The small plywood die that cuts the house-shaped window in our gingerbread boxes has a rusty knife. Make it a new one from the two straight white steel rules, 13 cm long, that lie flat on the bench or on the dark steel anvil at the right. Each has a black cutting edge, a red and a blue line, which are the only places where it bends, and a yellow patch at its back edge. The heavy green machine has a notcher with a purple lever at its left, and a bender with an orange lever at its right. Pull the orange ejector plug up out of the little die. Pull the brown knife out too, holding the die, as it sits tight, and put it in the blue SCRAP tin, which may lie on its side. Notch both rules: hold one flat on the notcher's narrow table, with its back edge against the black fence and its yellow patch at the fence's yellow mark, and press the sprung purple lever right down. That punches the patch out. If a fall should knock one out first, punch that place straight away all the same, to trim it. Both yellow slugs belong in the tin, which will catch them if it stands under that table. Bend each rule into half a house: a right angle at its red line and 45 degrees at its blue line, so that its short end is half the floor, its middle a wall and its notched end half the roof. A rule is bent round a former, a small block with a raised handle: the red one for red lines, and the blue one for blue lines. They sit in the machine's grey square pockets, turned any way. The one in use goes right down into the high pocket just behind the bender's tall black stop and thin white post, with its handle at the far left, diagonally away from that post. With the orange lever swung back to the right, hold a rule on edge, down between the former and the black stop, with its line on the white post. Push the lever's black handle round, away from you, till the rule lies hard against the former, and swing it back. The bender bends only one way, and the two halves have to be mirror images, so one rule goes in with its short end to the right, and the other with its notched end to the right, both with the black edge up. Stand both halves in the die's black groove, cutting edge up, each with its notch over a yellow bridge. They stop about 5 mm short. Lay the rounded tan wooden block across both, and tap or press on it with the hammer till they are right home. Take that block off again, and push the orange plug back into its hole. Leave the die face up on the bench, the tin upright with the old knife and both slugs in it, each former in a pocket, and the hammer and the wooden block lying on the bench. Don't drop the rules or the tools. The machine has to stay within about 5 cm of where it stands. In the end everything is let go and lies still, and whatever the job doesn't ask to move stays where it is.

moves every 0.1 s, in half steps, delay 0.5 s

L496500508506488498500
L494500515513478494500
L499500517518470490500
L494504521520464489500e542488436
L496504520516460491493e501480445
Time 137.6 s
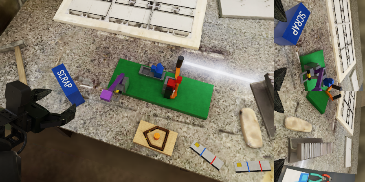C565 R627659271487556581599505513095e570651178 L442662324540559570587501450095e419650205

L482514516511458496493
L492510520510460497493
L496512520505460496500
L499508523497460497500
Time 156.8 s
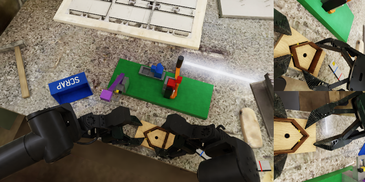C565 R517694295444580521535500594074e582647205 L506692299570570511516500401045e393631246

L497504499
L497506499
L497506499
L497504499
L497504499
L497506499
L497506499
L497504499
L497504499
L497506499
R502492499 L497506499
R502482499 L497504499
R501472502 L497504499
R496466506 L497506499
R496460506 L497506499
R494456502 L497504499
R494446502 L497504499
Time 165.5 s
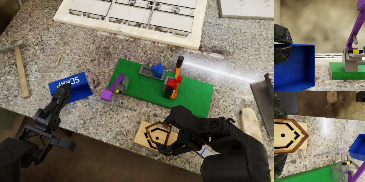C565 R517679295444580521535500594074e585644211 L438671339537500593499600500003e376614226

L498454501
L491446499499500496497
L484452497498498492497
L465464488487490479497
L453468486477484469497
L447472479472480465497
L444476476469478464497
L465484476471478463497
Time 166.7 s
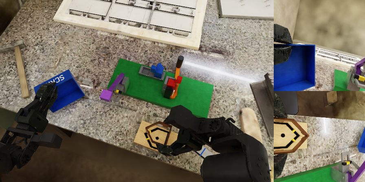C565 R517679295444580521535500594074e585644211 L427663335525515595524595478003e372602216

L557512481472478461497e529562486
L565516481472478459497
L568518482472480461497
L568518484475478462497
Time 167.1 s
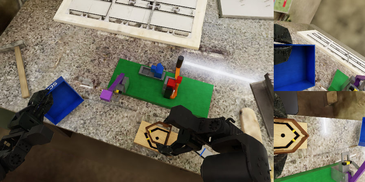C565 R517679295444580521535500594074e585644211 L424666329516533593552577463003e374603204

L567518485473478463497
L567518487472478461497
L565516492475476462497
R484492509 L556514498479480469497
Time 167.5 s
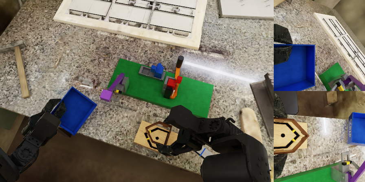C565 R517679295444580521535500594074e585644211 L434674322513553584576549458003e380615202

R470484518 L548512505484484476497
R439482532501496504490 L556512516494490487497
R422488544504492507490 L570518521500496494497
R405492552505492509490 L578520519
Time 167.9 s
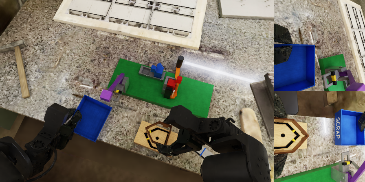C565 R517679295444580521535500594074e584644212 L447682315516568572592517464003e392632203

R402496555503492510490 L574518520
R414494545502492508490 L545506517
R432494537501496504490 L520498508
R464496520e487486530 L499494509e487496506
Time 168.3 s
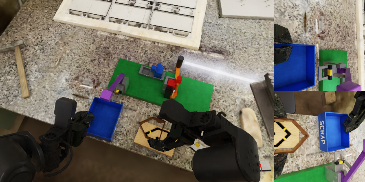C565 R510677299443580521534500594074e580644218 L458686315519573566596501471003e406644207

R485498505e505490515 L498494507e487494504
R505500503 L497496505
L497496505
L497496505
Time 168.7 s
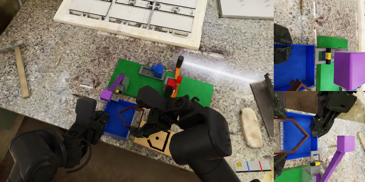C565 R493676309438576520530499596074e569643227 L469690317520573566596500471003e413649212

L497496505
L497496505
L497496505
L497496505
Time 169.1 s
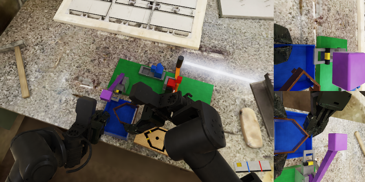C565 R489676311438576520529499596074e567642230 L469690318520573566596500471003e412648213

L497494505
L497494505
L499496504
L497496505
L497496505
L497496505
L497496505
L497496505
L497496503
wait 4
R494512508499500496490 L505504496
R487524517499498490490 L508510493
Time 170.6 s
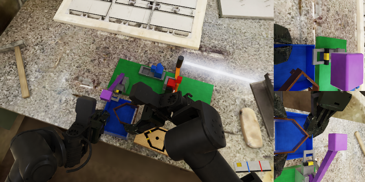C565 R490676311438576520529499596074e567642230 L469689318520572566596500471003e411648213

R486532515499498492490 L513514487
R491532511501498496490 L514516485500502500497
R497540505e509496503 L509512489
R497546499e515498499 L505508490
R506546500 L501504496
R504546501
